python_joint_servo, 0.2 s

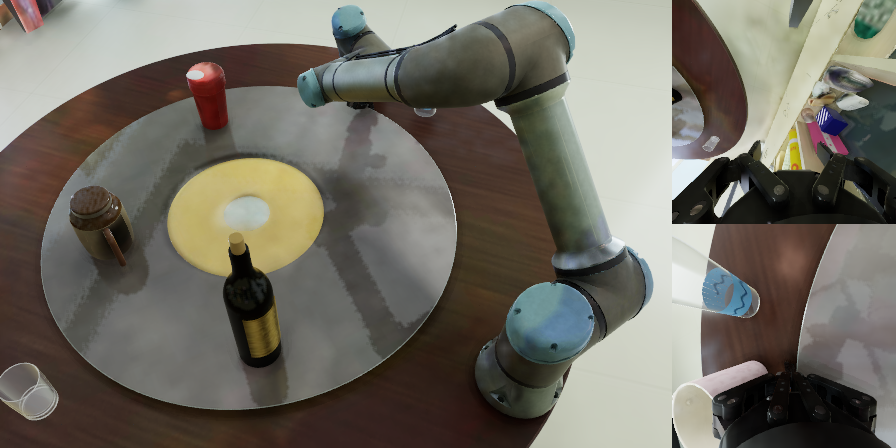R joints -150 -134 -79 -50 72 -21, 182 -1067 21, -21 -24 -95, 62 72 -32, 0. L joints -75 -53 -112 -77 81 14, 368 226 428, 49 -1 -87, 0 100 -1, 88. Camera 359 103 980, -5 -63 -77, -100 8 0
right.servo_j([-2.624, -2.345, -1.386, -0.866, 1.263, -0.360])
right.gripper.move(0.000)
left.servo_j([-1.302, -0.924, -1.963, -1.340, 1.420, 0.242])
left.gripper.move(0.088)

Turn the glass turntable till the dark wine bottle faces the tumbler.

right.servo_j([-2.631, -2.318, -1.427, -0.867, 1.270, -0.331])
